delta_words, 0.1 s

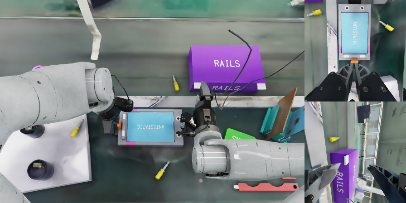R 179 738 344, 0 25 97, 1 -97 25, 78. L -112 736 242, 14 99 0, 0 0 -100, 0. Camera 859, 1 92 38, 100 -1 0

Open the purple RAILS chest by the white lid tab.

R left 2 down 4 away 1 tipnear 1 tipright 1 open 1 L right 0
